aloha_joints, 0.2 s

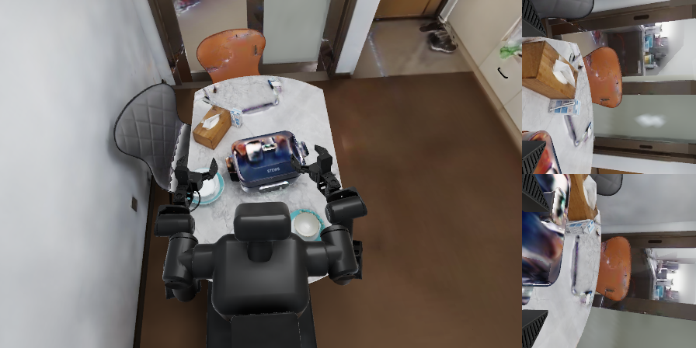R joints 1 -15 -15 -156 -26 75 12, 489 -203 279, 89 34 -29, 36 -93 2, 104. L joints 6 9 14 -157 13 69 -11, 480 227 273, 96 -16 -23, -17 -98 -2, 108. Camera -187 13 1293, 49 -3 -87, -4 -100 1
[0.107, 0.155, 0.242, -2.746, 0.227, 1.201, -0.192, 1.00, 0.020, -0.266, -0.267, -2.716, -0.459, 1.311, 0.213, 0.96]

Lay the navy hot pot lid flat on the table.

[0.107, 0.155, 0.242, -2.746, 0.227, 1.201, -0.192, 1.00, -0.087, -0.459, -0.278, -2.588, -0.565, 1.299, 0.359, 0.88]
